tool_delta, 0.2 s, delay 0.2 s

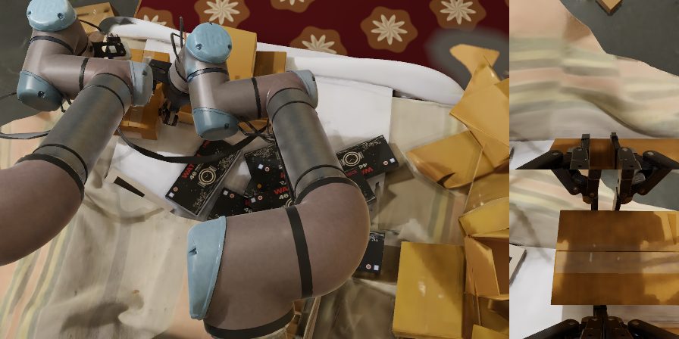R -194 1174 618, -38 92 4, 11 0 99, 0. L -331 1165 641, 7 100 -1, 11 0 99, 24. Camera 1271, 0 92 38, 100 0 0

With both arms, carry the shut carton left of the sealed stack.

R490500530500501500501 L493502515500499501501
